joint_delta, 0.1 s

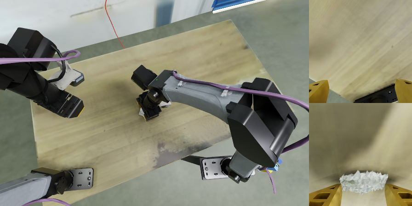R joints 45 117 76 -42 -18 114, 244 7 17, -13 32 -94, -92 -38 0, 45. L joints -15 85 78 -82 0 16, 241 248 172, 0 0 -100, -50 -86 0, 70. Camera 88 -6 610, 31 -5 -95, -7 -100 3

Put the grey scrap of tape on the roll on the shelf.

R499482520453501500455 L500500500500500500501
